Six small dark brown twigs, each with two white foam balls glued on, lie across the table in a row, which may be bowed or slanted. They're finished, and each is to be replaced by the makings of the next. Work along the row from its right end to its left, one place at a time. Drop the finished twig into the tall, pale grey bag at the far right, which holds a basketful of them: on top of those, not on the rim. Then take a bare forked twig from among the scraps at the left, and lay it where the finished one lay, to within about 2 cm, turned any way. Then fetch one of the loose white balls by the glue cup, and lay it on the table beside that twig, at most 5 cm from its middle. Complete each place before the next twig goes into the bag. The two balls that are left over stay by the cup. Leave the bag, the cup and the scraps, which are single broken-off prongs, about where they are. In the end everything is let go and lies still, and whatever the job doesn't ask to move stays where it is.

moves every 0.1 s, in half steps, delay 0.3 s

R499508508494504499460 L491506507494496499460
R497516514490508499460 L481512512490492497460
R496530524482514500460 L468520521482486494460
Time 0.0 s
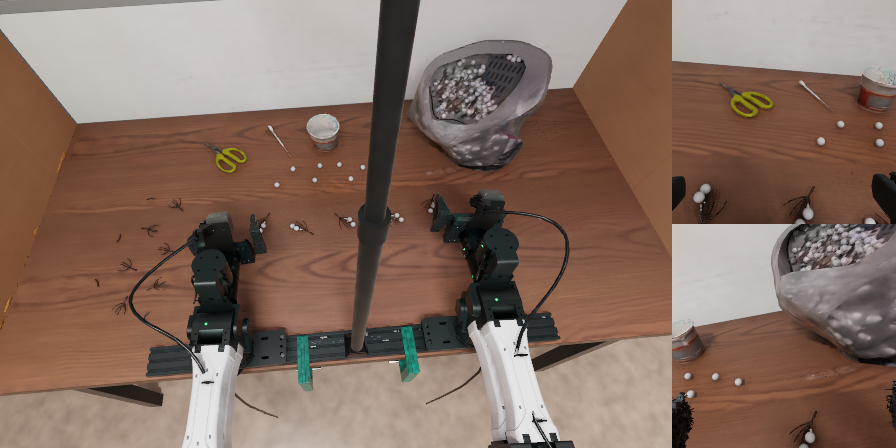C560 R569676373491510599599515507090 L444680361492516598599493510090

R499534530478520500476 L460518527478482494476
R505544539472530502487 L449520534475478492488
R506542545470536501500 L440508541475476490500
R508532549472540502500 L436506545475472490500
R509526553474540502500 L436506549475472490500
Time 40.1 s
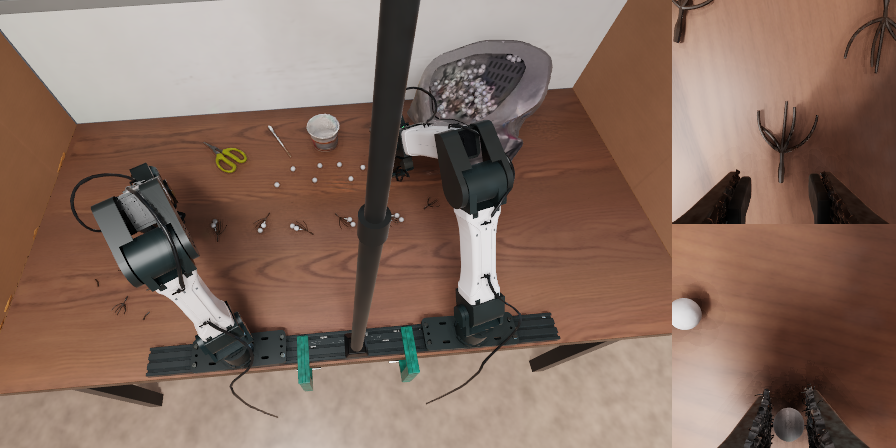C560 R535719422489593535595499532012 L395714363467594503512501599027

R493466507508498503500
R493466507508500503500
R493468507508500503500
R495476506506500503500
R496488504
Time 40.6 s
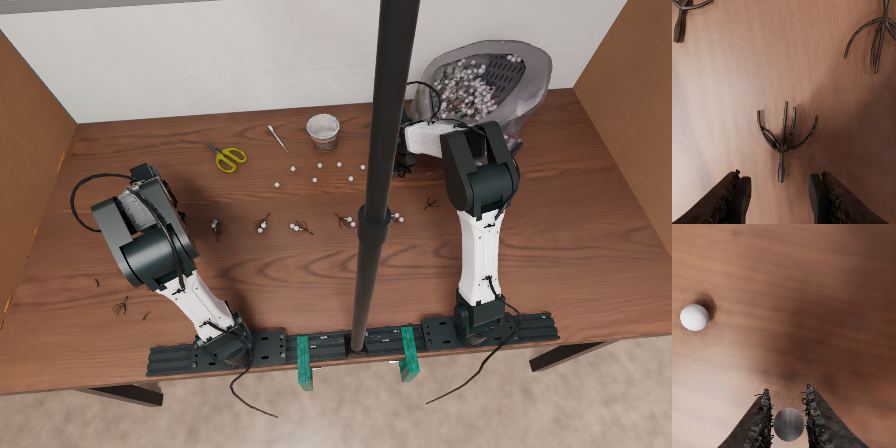C560 R535716422488592537595499532012 L395714363467594503512501599027

R496496502
hold
hold
R507498493
R516498483498504500500
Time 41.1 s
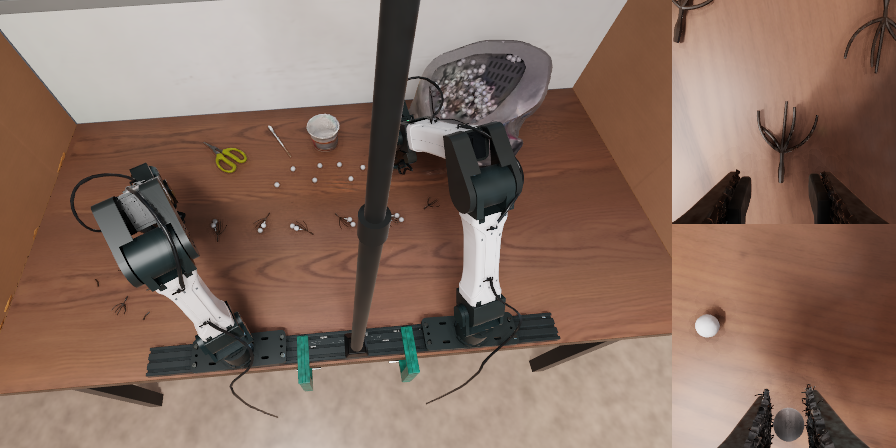C560 R535712423487591539595499532012 L395714363467594503512501599027

R529500468496506500500
R540504457496510500500
R555510447494514497500
R561510443492518497500
R565508441494520497500
R567508440494520497500
R568510438494520497500
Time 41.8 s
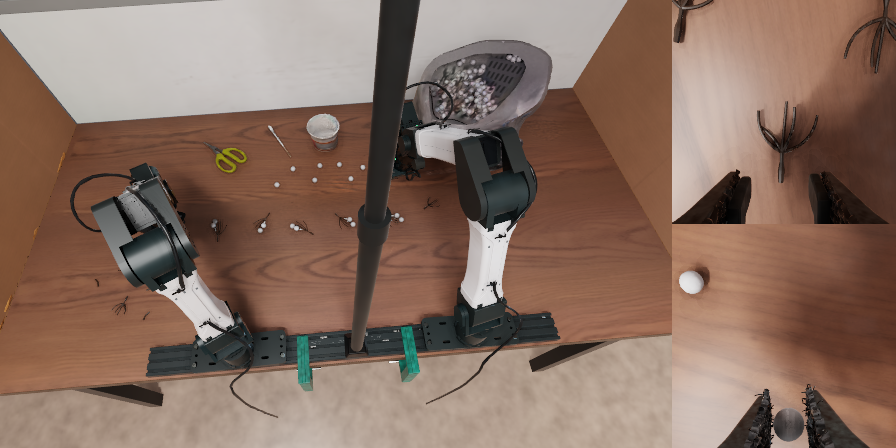C560 R541711415489592538596499529012 L395714363467594503512501599027

R567510440492520497500
R567512440492520497500
R566512437492520497500
R546514452492514497500
R540524457494512497500
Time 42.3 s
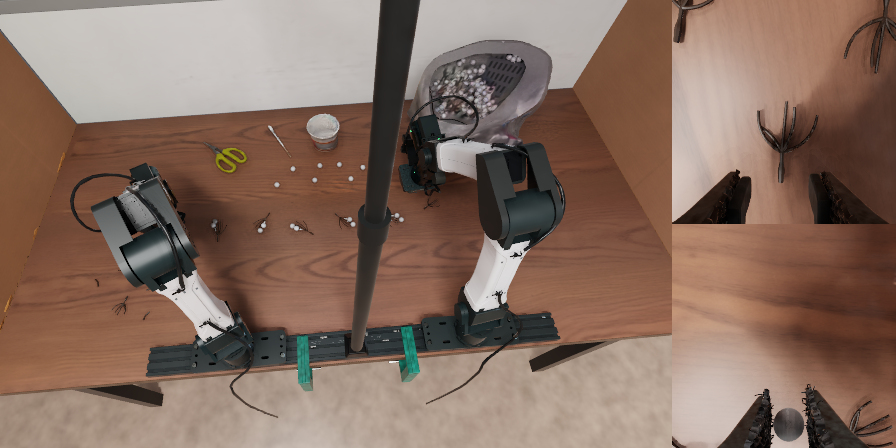C560 R553710403493593536598500519012 L395714363467594503512501599027

R538534461494510497500
R542538457492510497500
R530528473494508497500
R522528480
R515530485
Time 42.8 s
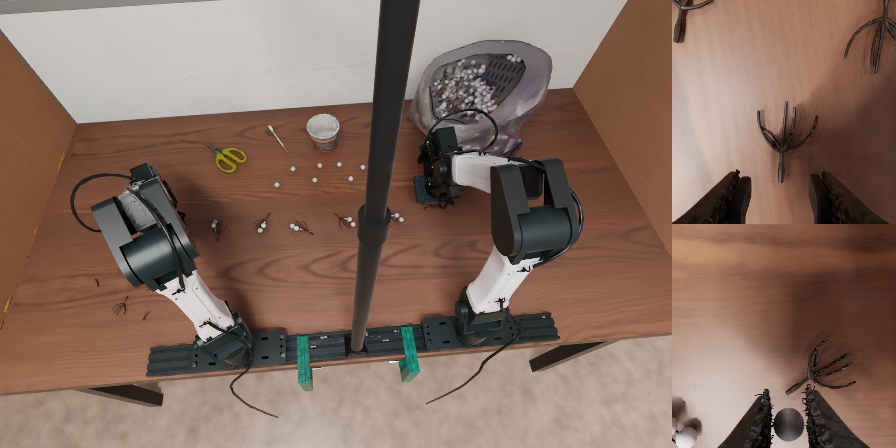C560 R561712395496594534599500512012 L395714363467594503512501599027

R516534481
R516534481
R514534481
R514534481494500497500
R514536481494500497500
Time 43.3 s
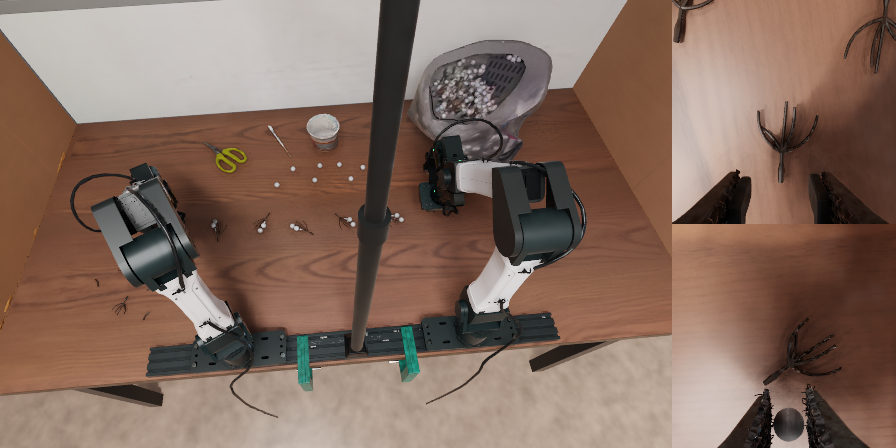C560 R564716393497594534600500509012 L395714363467594503512501599027

R514538481494500497500
R512534481492500497500
R508530481490500497500
R508528483490500499500
R507528485490500499500
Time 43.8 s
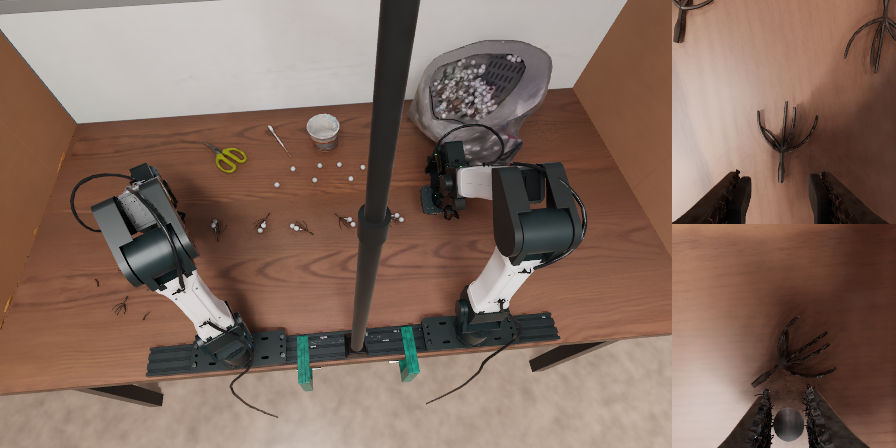C560 R565718392497593536600500508012 L395714363467594503512501599027

R507528485490500499500
R507528485490500497500
R505522486492500497500
R503514490
R503508494
R502504496
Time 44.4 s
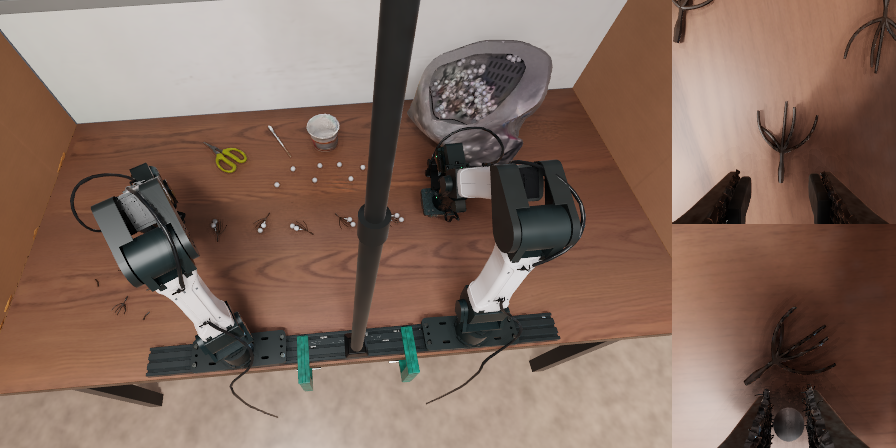C560 R566720391497594534600500509012 L395714363467594503512501599027

hold
hold
hold
hold
R500500502502500500515
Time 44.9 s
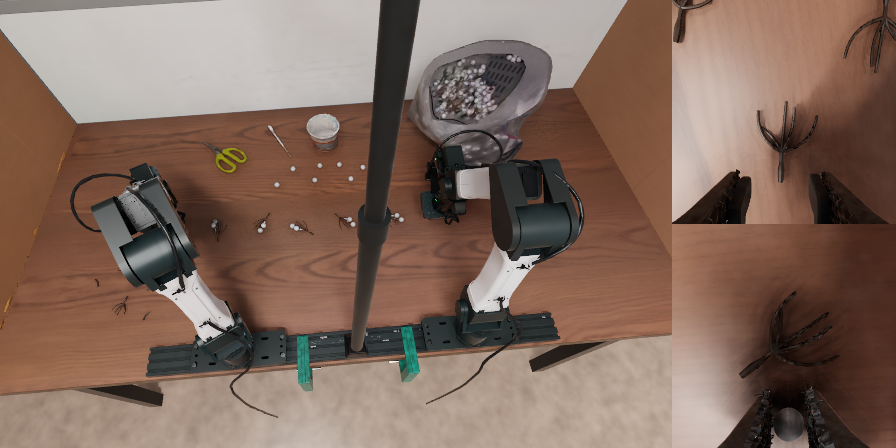C560 R566721390498595532600500509012 L395714363467594503512501599027

R500500502502500500515
R500500500500500500509
hold
hold
hold
R500494502
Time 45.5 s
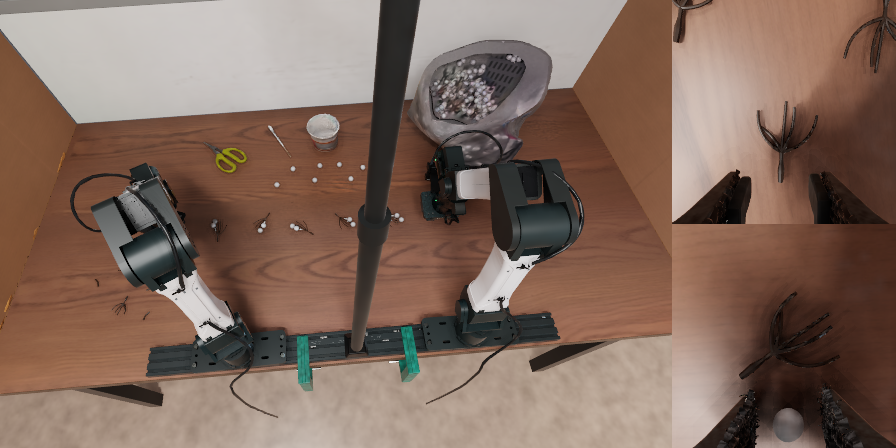C560 R566721390498595532600500509027 L395714363467594503512501599027

R500490502
R499480506
R499468512
R490446519
R483428529510500501500
R467424537512486501500
R453432536510474501500
R440452525504460500500
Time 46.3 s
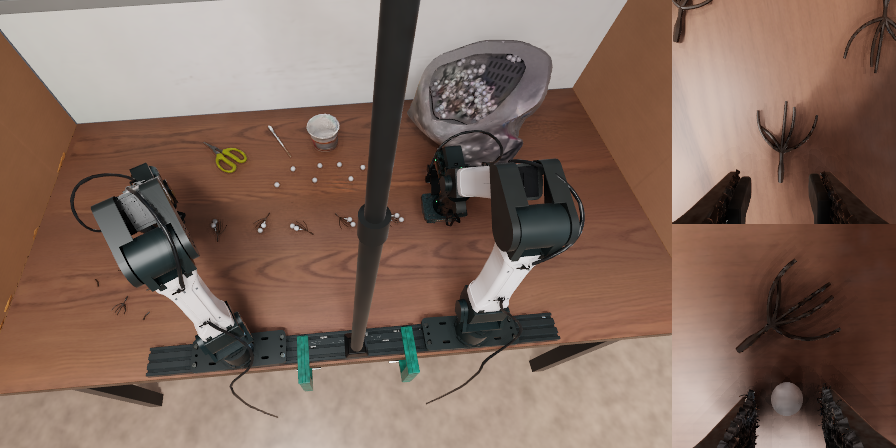C560 R566720387498597526600499509027 L395714363467594503512501599027

R436464519502454498500
R430476516500450500500
R429484512498448500500
R429490508496446500500
R429488508496446500500
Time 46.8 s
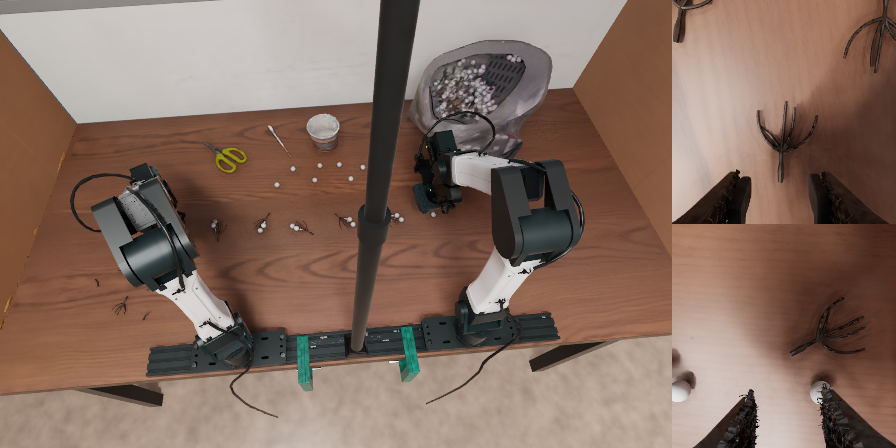C560 R559713389496597525597498526027 L395714363467594503512501599027

R427488510496446500500
R427490508496446500500
R431490508496450500500
R437490507498454502500
R445488507500462502500
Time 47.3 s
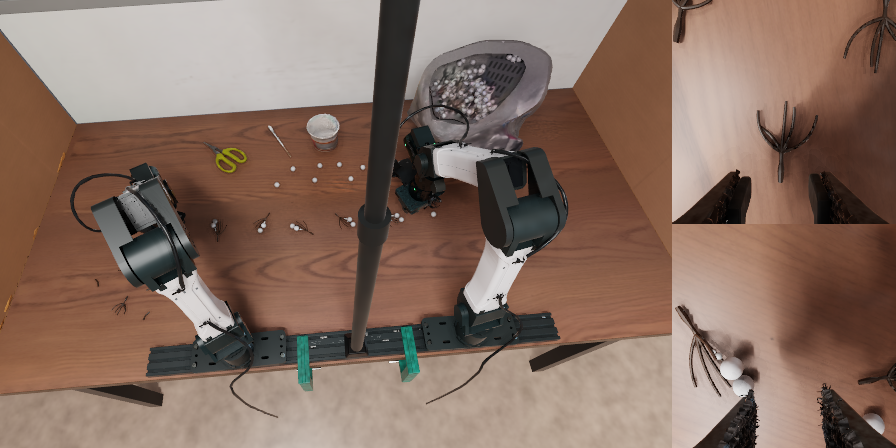C560 R548713389492598516583498555027 L395714363467594503512501599027

R459488508500472504500
R463488507500476504500
R463488507500478504500
R459488505500478502500
R459488506500480502500
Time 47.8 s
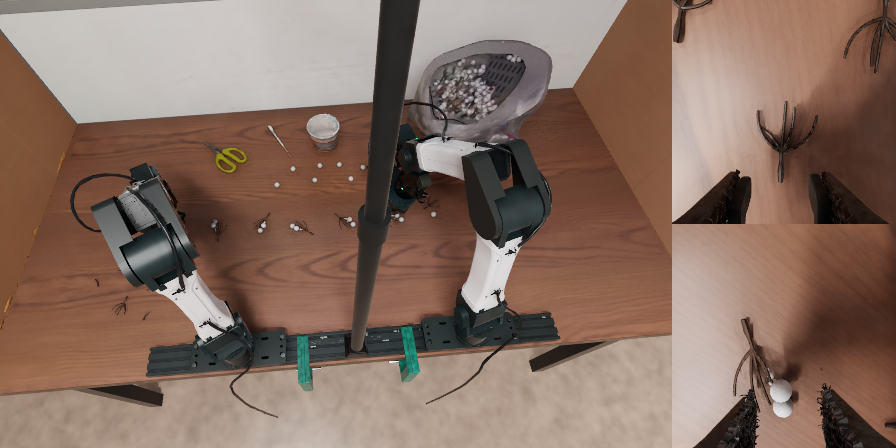C560 R540714389491599510568499573027 L395714363467594503512501599027

R461490507500480504500
R463490507500480504500
R469490505500486504500
R473488506502490504500
R477488506502494504500
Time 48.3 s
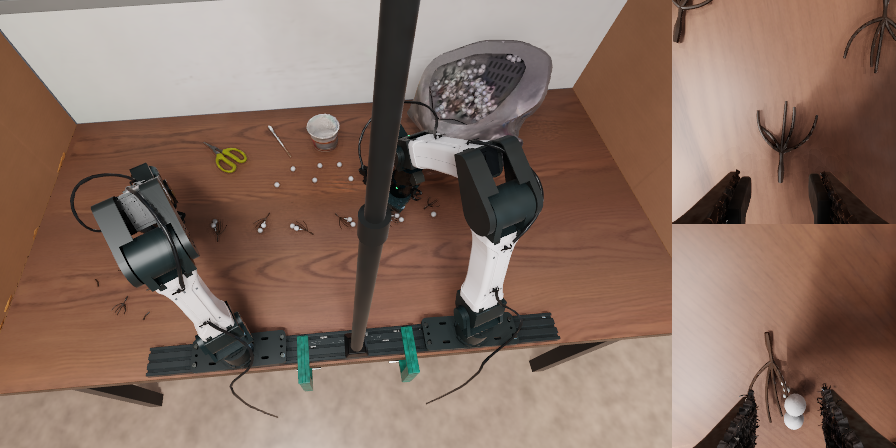C560 R537714389491599507560499580027 L395714363467594503512501599027

R479488506502494504500
R479488506502494504500
R479488506502494504500
R482492504502496504500
R490496501
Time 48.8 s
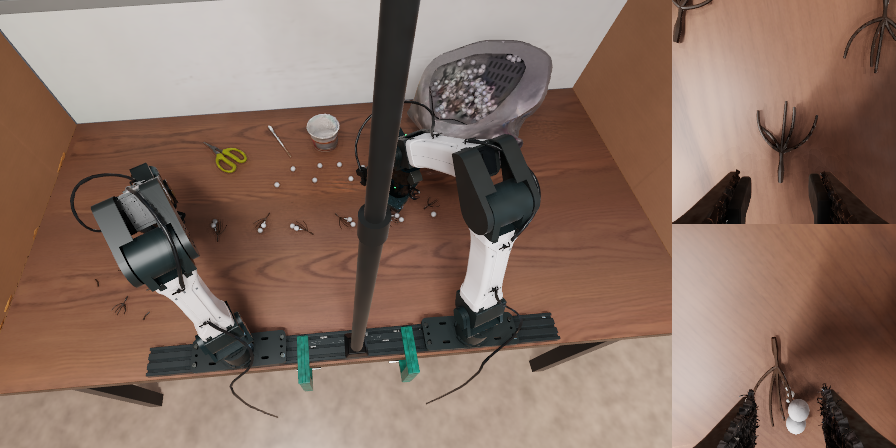C560 R536714389491599507557500582027 L395714363467594503512501599027

R494500499
R498500500
hold
hold
hold
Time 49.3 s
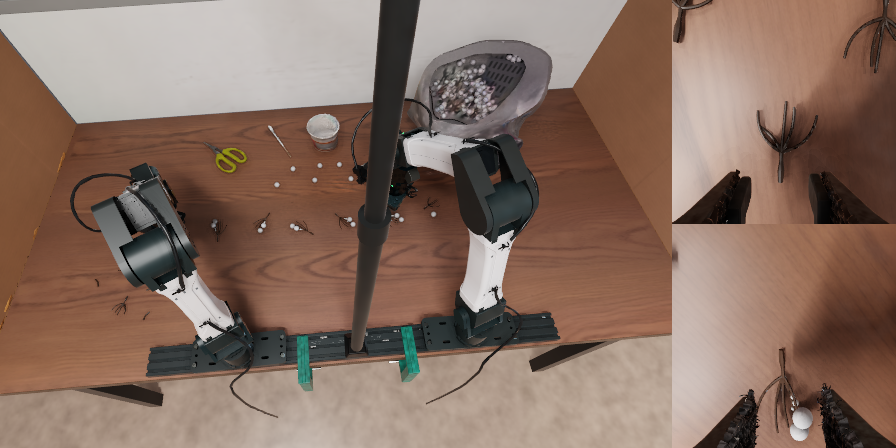C560 R533713389490599507555500583027 L395714363467594503512501599027

R492514503500504500500
R485526507
R481534506500506500500
R485530507500508500500
R492518505500510500500
R498516502500508500500
R500516504502506500500
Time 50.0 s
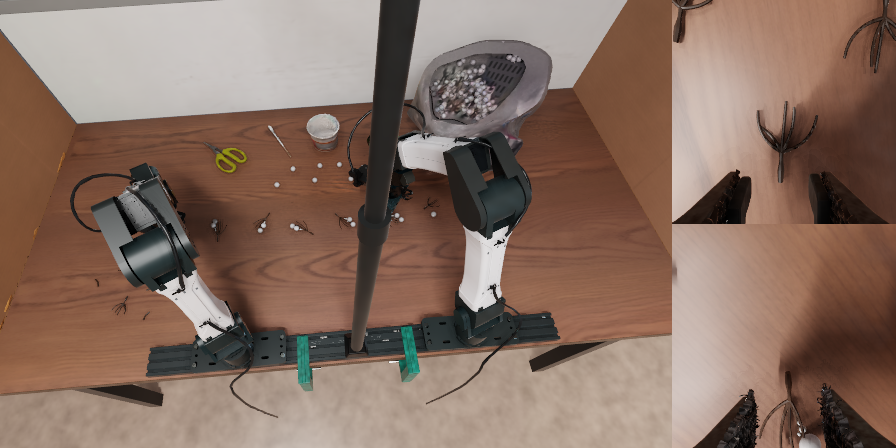C560 R531717390489599506555500584027 L395714363467594503512500599027

R502520502
R505524494
R507528491496506498500
R509530487496506498500
R511526485494504497500
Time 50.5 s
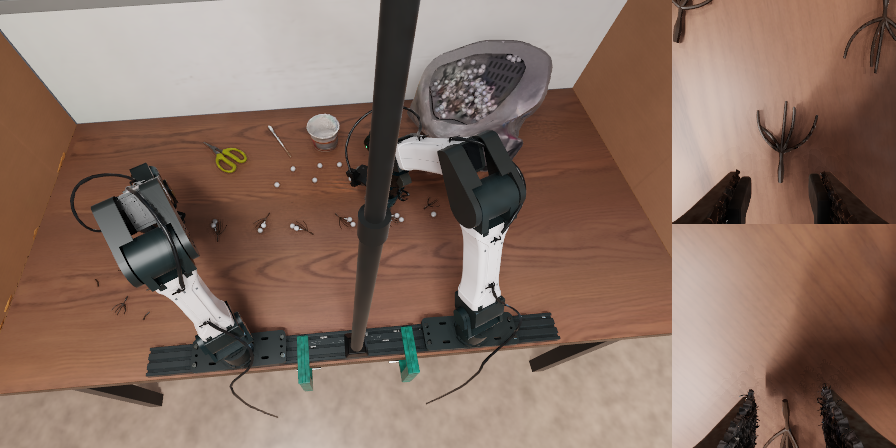C560 R529719392488599509556500583027 L395714363467594503512500599027

R512520483494504495500
R512516483496504498500
R511516485496504498500
R512514483496504498500
R509512485496504498500
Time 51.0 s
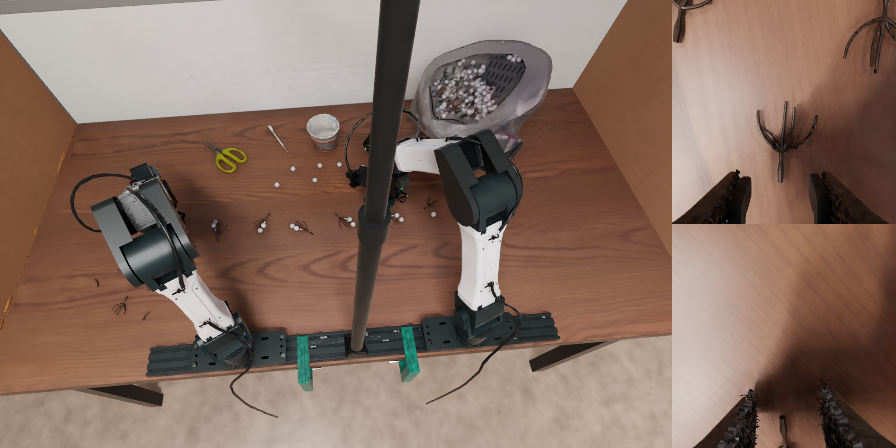C560 R529721392488599509557499582027 L395714363467594503512500599027

R509510489
R504504496
R504504496
R504504496
R504504496
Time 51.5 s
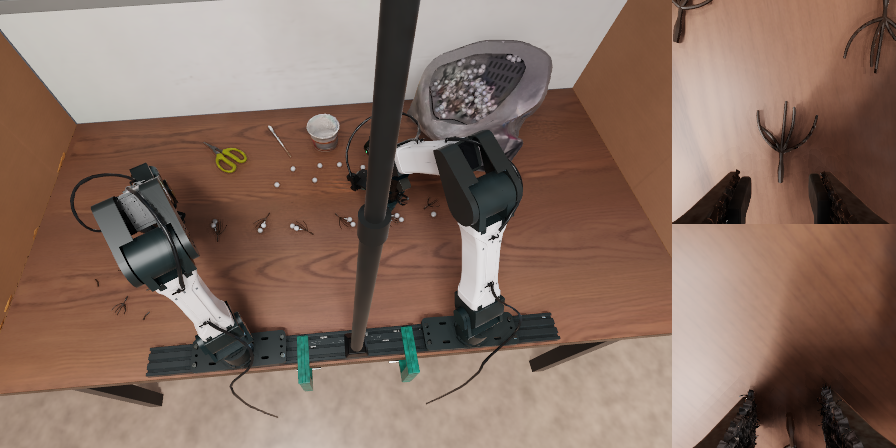C560 R529722391489599508557500582027 L395714363467594503512500599027

R504504496
R504504496
R504504496
R504504496
R504504496
R504502496
R504504496
R504504496498500498495
R504504496498500498495
R504502496498500498490
R504502496498500498490
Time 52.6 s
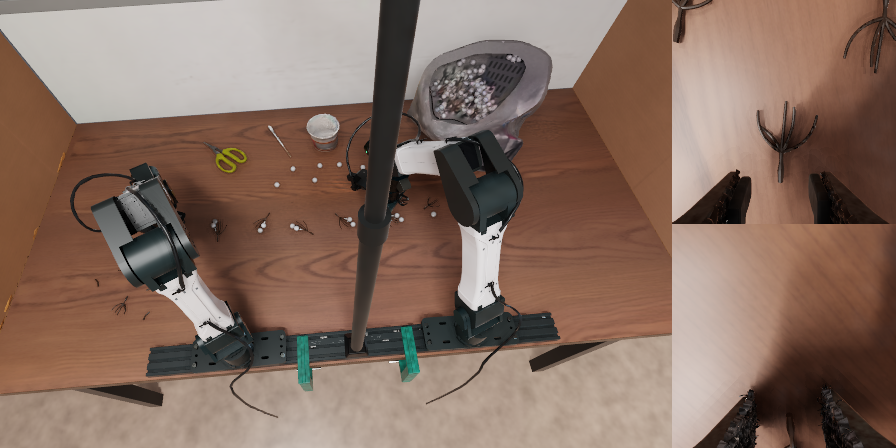C560 R529722391488599508558500581026 L395714363467594503512500599027

R502502498498500498491
R502502498498500498493
R502502500500500498494
R502502500500500498495
hold
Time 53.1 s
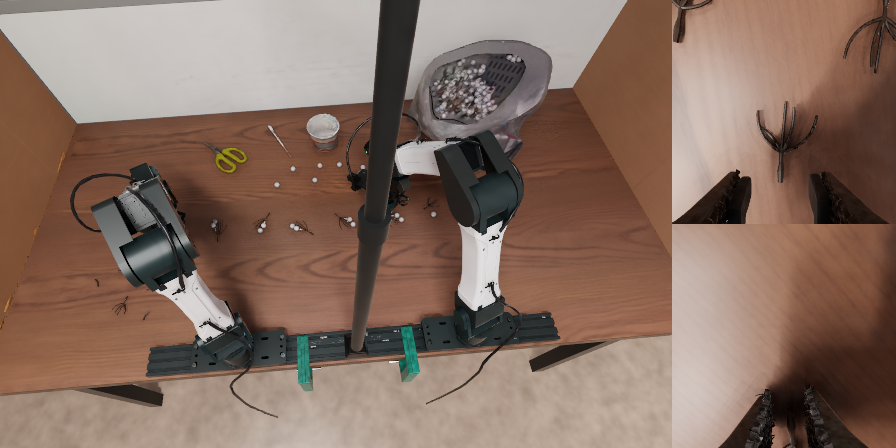C560 R530722391489599508558500581010 L395714363467594503512500599027

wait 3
R500498500
R500494502
R500482504
R499470508
R503450516
R503430530506500505500
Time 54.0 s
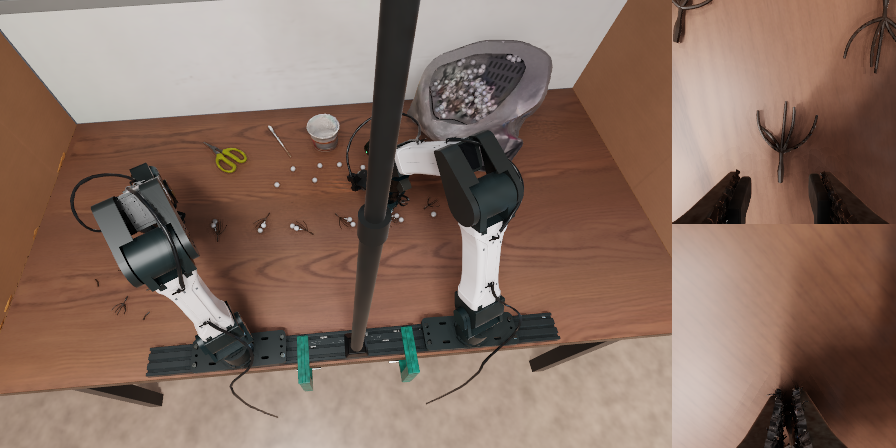C560 R530722390489599507558501581002 L395714363467594503512500599027

R497432540511500509500
R490442547517500512500
R489452537517498512500
R487452535515498509500
R487452535515498509500
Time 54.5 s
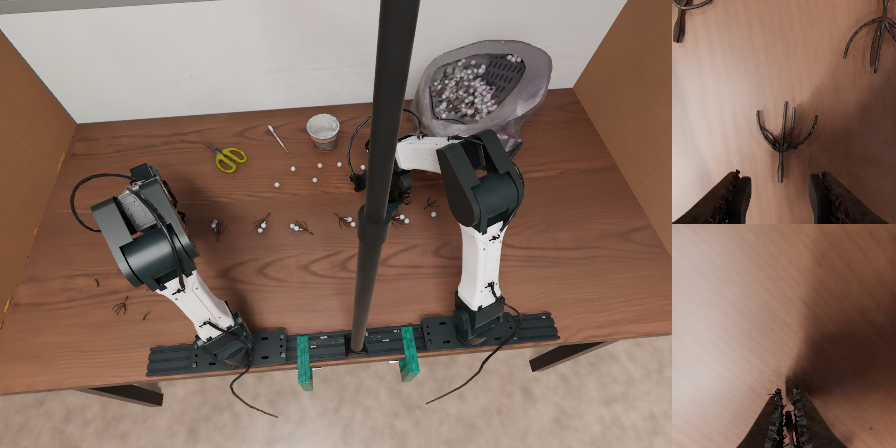C560 R533720387494600500559503581002 L395714363467594503512500599027

R487452535515498511500
R489460529513498509500
R492474517509498507500
R493490507
R496498502
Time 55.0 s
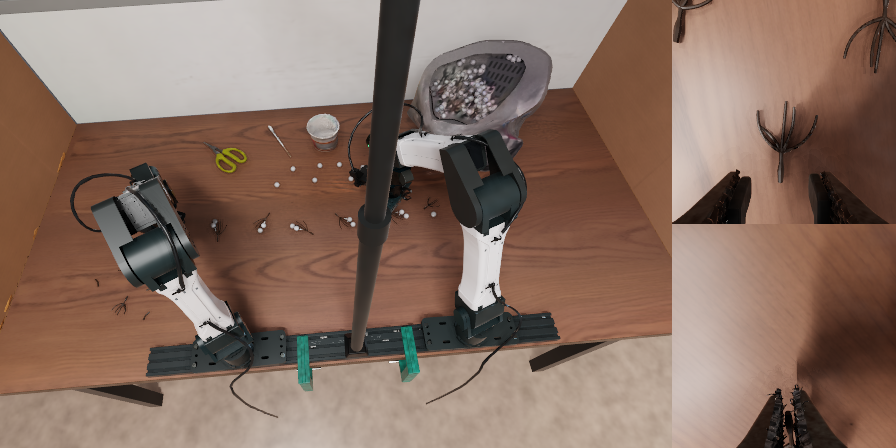C560 R532716390492600504558501581002 L395714363467594503512500599027

hold
hold
hold
hold
hold
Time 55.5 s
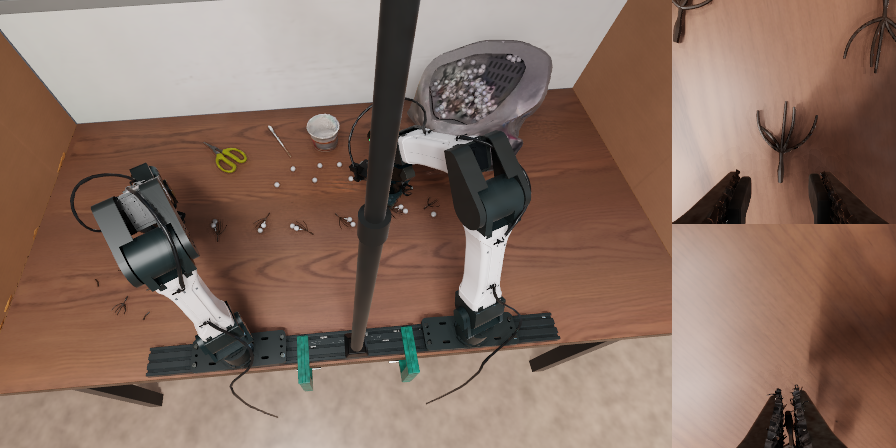C560 R531714392490599507557500582002 L395714363467594503512500599027

R506490505500504502500
R509478509502508502500
R515462515506512505500
R516448521507516507500
R522436528509520507500
R525428530509524509500
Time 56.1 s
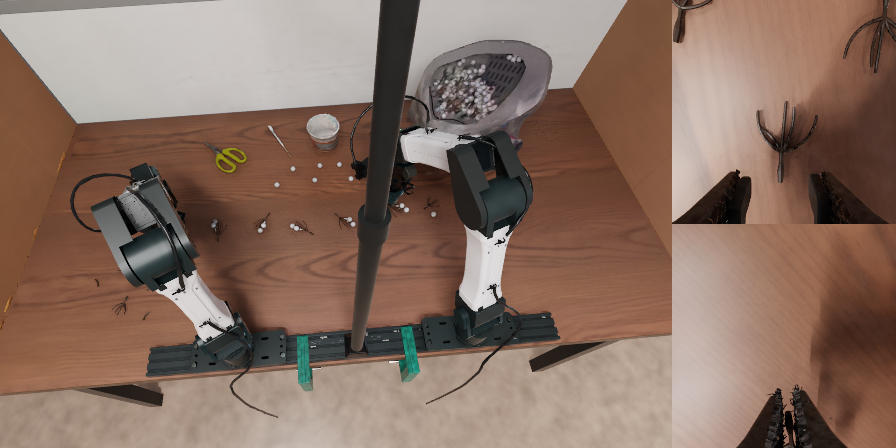C560 R532712393489599508559500581002 L395714363467594503512500599027

R518446522507520507500
R518444524507522507500
R520440524505524506500
R525430530509526509500
R529422535511528509500
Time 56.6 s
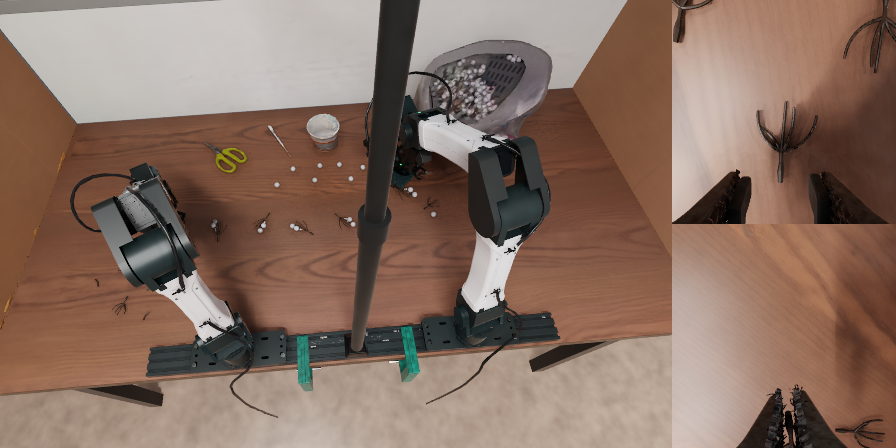C560 R537700399486597517567497574001 L395714363467594503512500599027

R527420532511528509500
R527422532511528509500
R520444524507522509500
R520444522507524509500
R522442524507524507500
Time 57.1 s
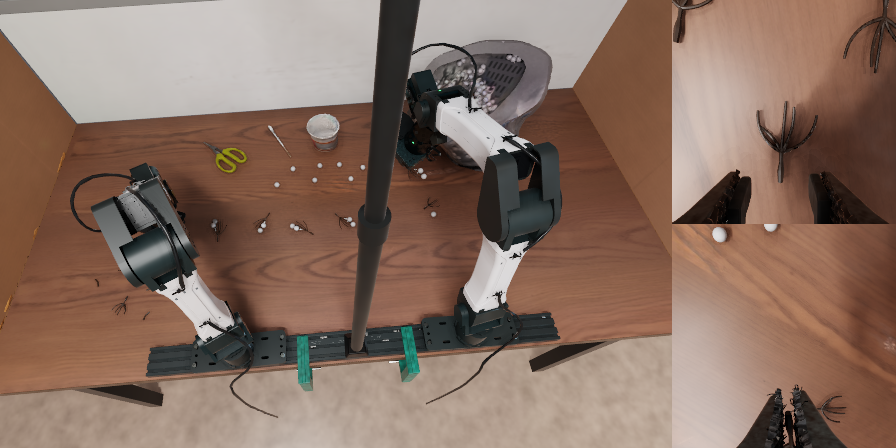C560 R543685405484595527578495562001 L395714363467594503512500599027

R527428530509528509500
R522442524509522507500
R528448529509524507500
R533450531508526505500
R541440540510528505500
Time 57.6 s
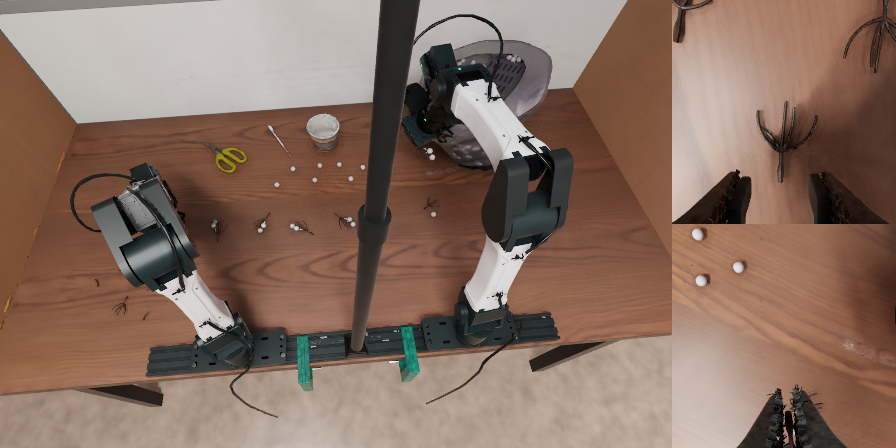C560 R547671411484592537586495551001 L395714363467594503512500599027

R533462533506524505500
R541482538502524502500
R550496545500526502500
R543504540500522502500
R547512542500522502500
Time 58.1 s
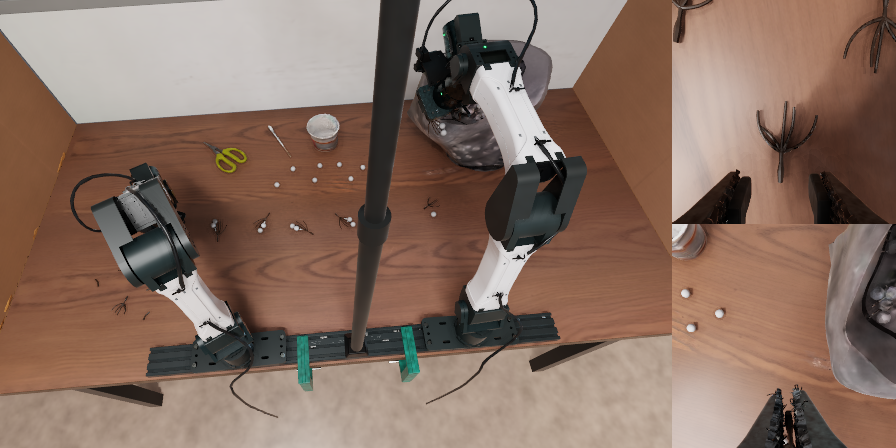C560 R554656417485586549592495539001 L395714363467594503512500599027

R552514551502524502500
R565518564506528503500
R569528564506528505500
R569536562504528504500
R569542560504528504500
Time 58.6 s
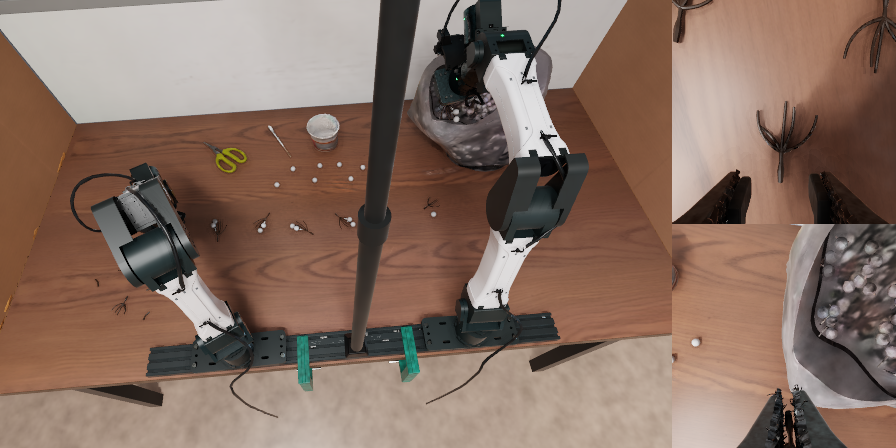C560 R563652425489582556596495526001 L395714363467594503512500599027

R569544560504528504500
R569546558504530504500
R571550556502530504500
R571550558504530504500
R570548554504528502500 L502514500
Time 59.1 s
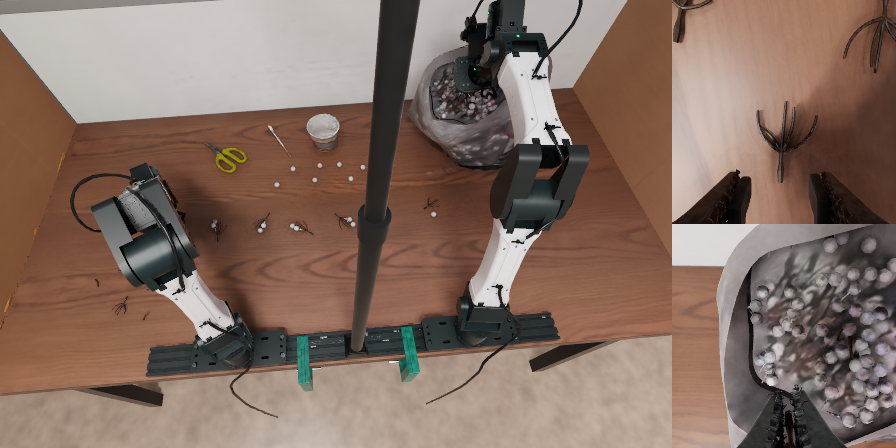C560 R577653437496575566599497510001 L395714363467594503512500599027

R562544548502526502500 L502524500
R551540541500524502500 L505532494
R536534529498518502500 L507532491
R530534527498516502500 L507534489494500495500
R530534527500516502500 L505532490
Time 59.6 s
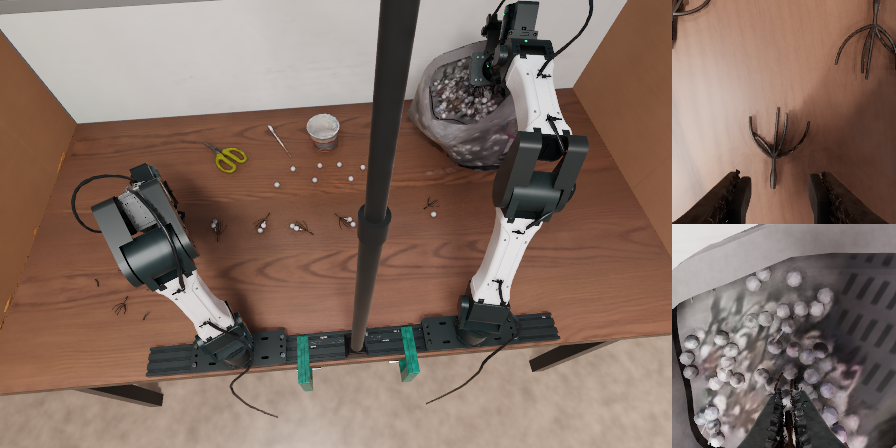C560 R589656447504570571600498496001 L394715364466594506512498599027

R532536527498516502500 L507532491494500497500
R530540523496514502500 L507530493494502495500
R526538520496512502500 L507528493494500495500
R524536520496512502500 L505528492
R524534520498512502500 L507528493
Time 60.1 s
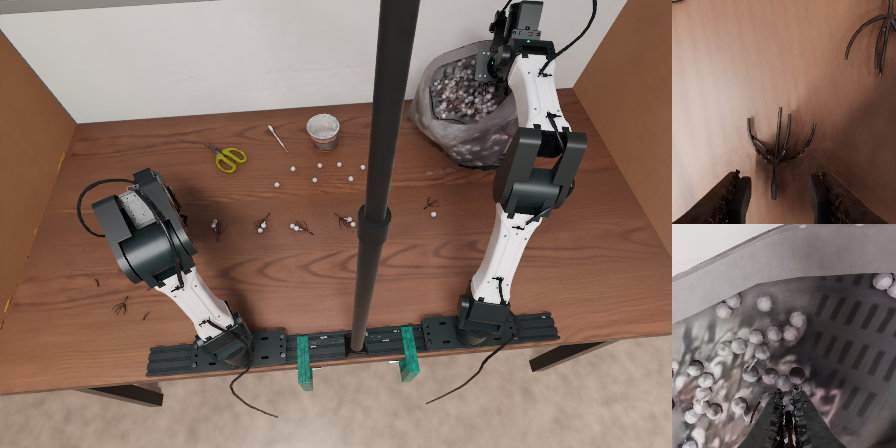C560 R594657451508567573599500490001 L395718364466594506512498599027

R524536522498512502500 L507528491
R521538516496512502500 L507524491
R515540513494510501500 L507520491
R511536511494508499500 L507516493
R511536511492508499500 L505516492
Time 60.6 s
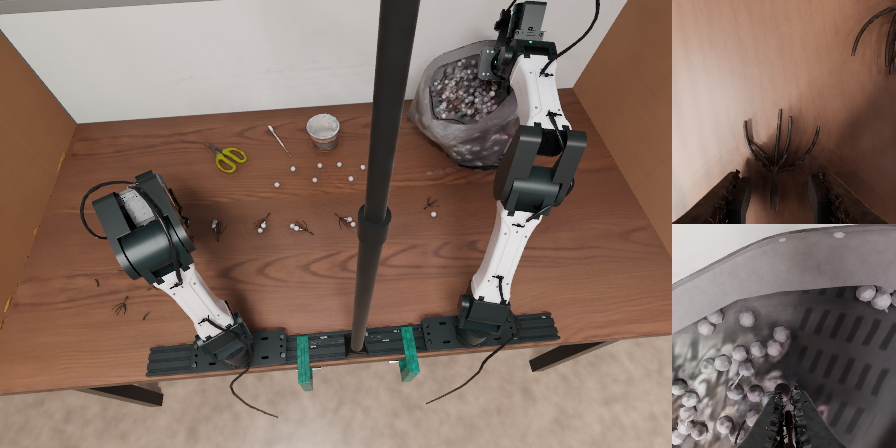C560 R597657453510566575599500487001 L395720364466594505512499599027

R511536509492508499500 L505516492
R509536509492508501500 L505516492
R506534505492506501500 L506514495
R504520502 L504510496
R500506502 L504510496
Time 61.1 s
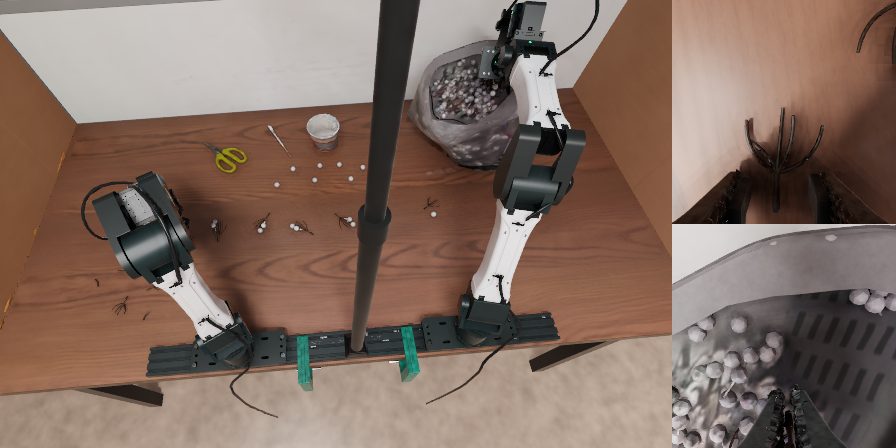C560 R598658454512566574599500484001 L395721363467594504512499599027

L505510494
L505510494
L505510494
L505510494
L505510494
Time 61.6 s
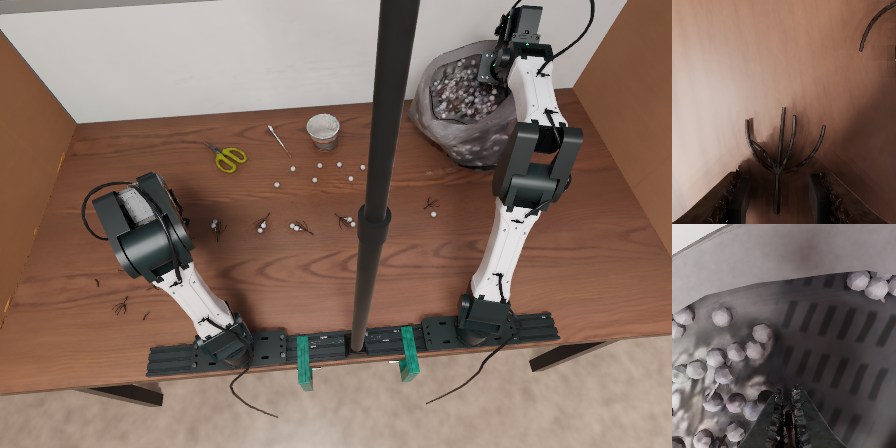C560 R599662455513568572598500482001 L395721363467594504512500599027

L505508494
L505508494
L505508494
R500500500500498500532 L505508494498500498495
R500500500500498500532 L505508494498500498495
R500500500500498500518 L505508494498500498490
L506508495498502498490
L506508495498502498491
L506508495498502498493
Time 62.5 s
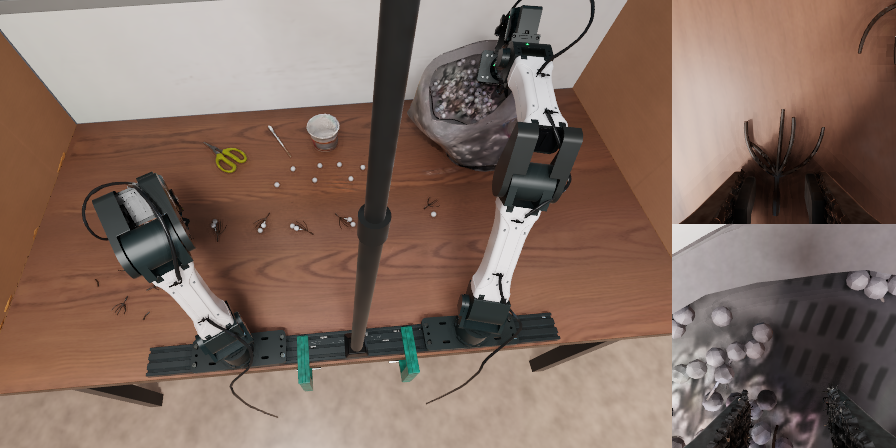C560 R599662455513568572598500482032 L395721363466594505512499599021

L506508495498500496494
L508508495498500496495
L510508497
L510508497
L508508495
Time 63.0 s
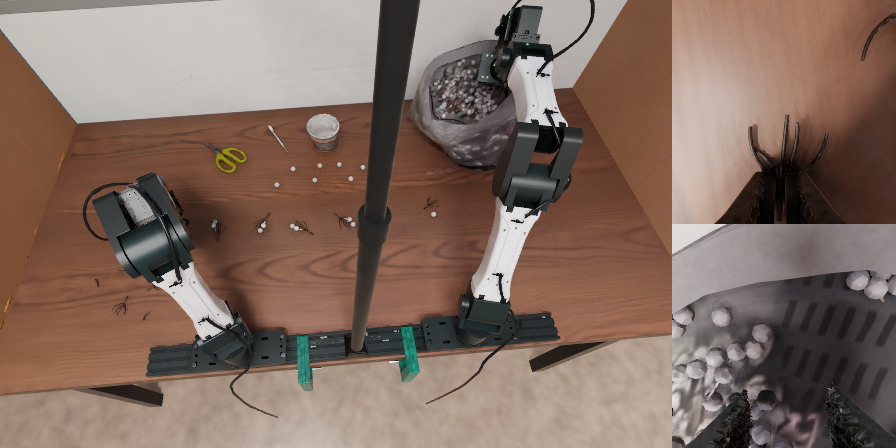C560 R599662455513568572598500482032 L394721363464593504511500599003

L508508495
R498496500 L508504497
R500492502 L508500497
R498480504 L508488499
R498472504 L506476503
R490458501 L516456503
R480448500 L523436508
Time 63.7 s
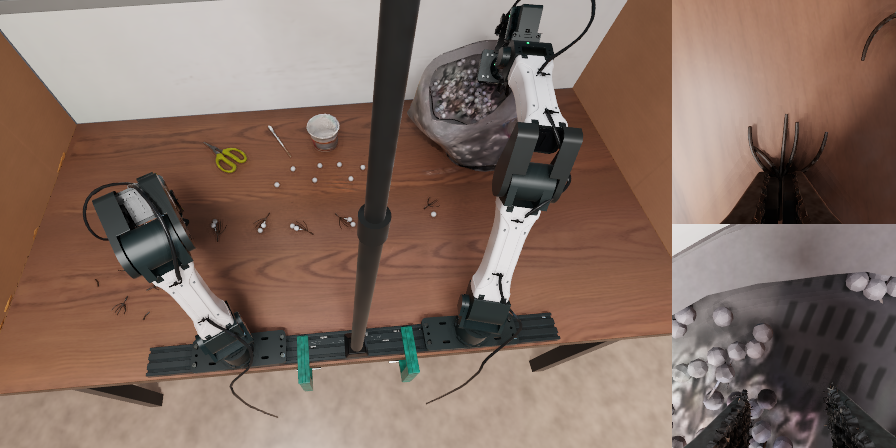C560 R599661455513568572598500482032 L394721363464593504511500599002

R484462501 L515438517508502503500
R488480503 L497442532515502507500
R490502501 L483446535517500512500
R494504501 L483448533515500511500
R494504501 L481448532515500511500
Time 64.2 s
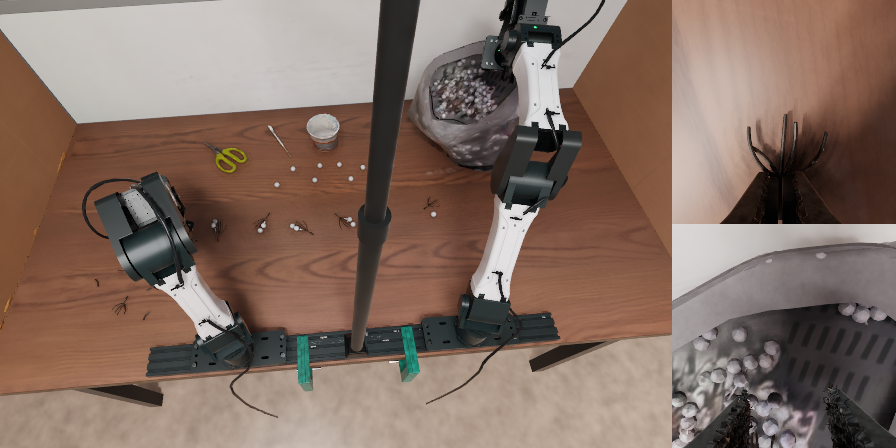C560 R598652455513568572598500483032 L400720359471596498512506599002

R494504501 L481448532515500511500
R494502501 L483456529513500511500
R496500500 L491472515507500507500
L496490504
L496496500
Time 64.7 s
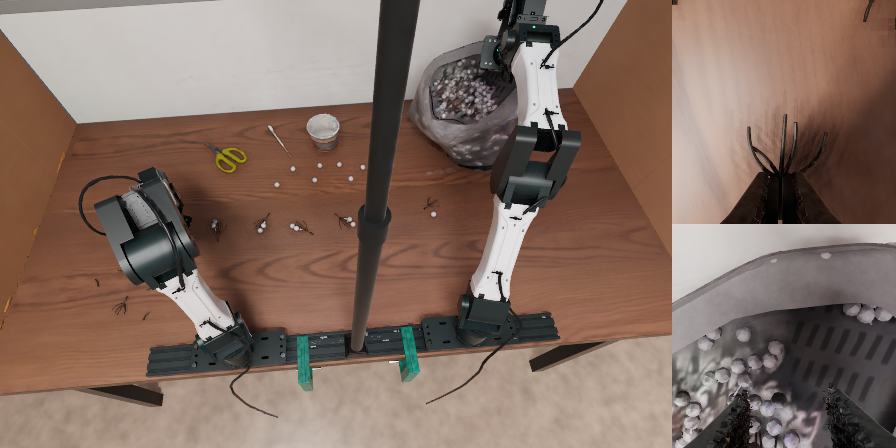C560 R597653455513568572599500483032 L398716362469595503512501599002

L496498500
L496498500
hold
hold
hold
